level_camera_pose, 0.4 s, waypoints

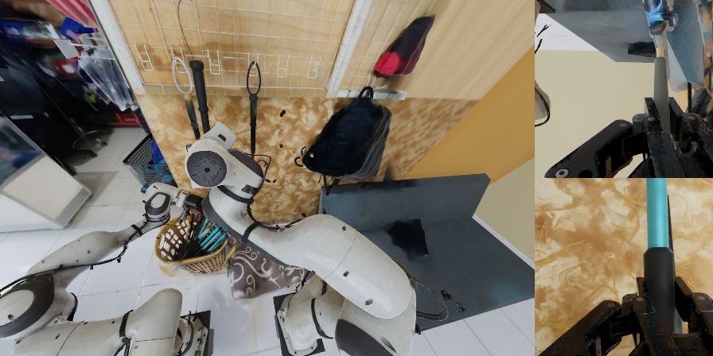R -190 349 499, -29 44 85, -95 -4 -31, 27. L -199 754 476, 93 36 -6, 3 8 100, 14. Camera 1462, 6 71 70, 100 -9 0
R452587375471544585405496469027 L450688369593536494503508600014

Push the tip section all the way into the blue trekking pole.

R452587375471544585405496469000 L450686371593536494504509600001
